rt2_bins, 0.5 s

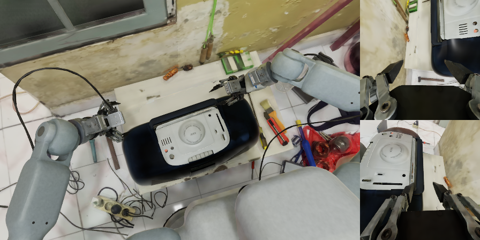R 419 -77 226, 9 69 -72, 98 8 20, 52. L 421 261 272, 28 -50 -82, -96 -8 -28, 101. Camera 133 140 1192, 24 -7 -97, -27 -96 0

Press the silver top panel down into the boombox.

0 144 83 160 128 128 127 0 128 128 128 128 128 128 0
